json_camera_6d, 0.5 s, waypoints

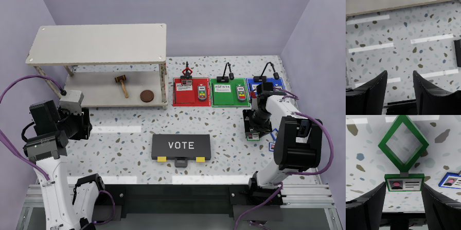R 347 86 1000, 2 44 90, 100 3 -4, 54. L -310 39 815, 11 -31 95, 99 10 -8, 43. Camera 964, -2 -49 -87
{"right": {"position": [0.347, 0.086, 1.000], "rotation": [0.047, -0.897, 0.440, 0.999, 0.032, -0.041], "gripper": 0.054}, "left": {"position": [-0.310, 0.039, 0.815], "rotation": [0.074, -0.946, -0.316, 0.991, 0.104, -0.081], "gripper": 0.043}}

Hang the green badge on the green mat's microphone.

{"right": {"position": [0.326, 0.021, 0.997], "rotation": [-0.009, -0.999, 0.031, 0.999, -0.010, -0.047], "gripper": 0.013}, "left": {"position": [-0.310, 0.039, 0.815], "rotation": [0.074, -0.946, -0.317, 0.991, 0.105, -0.080], "gripper": 0.043}}
